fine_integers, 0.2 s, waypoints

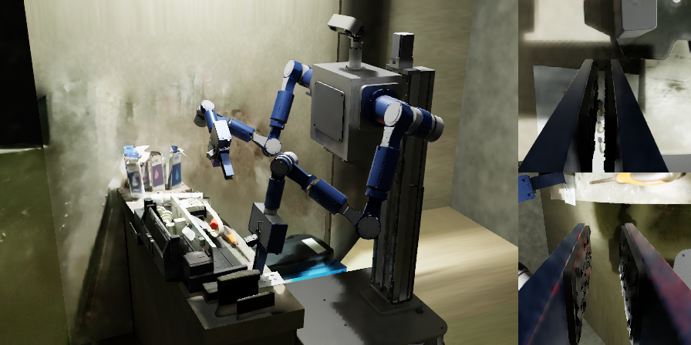R 420 -59 173, 0 82 -58, 1 -58 -82, 14. L 461 343 34, 21 0 -98, 0 -100 0, 3. Camera 940 1678 841, -32 -88 -34, -94 34 0
42015,-5859,17334,-21882,-81,-2,1410,46136,34314,3377,31219,40,3258,309

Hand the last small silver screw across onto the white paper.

42019,-5848,17305,-21882,-88,-4,1271,46141,34298,2505,31201,35,3237,0
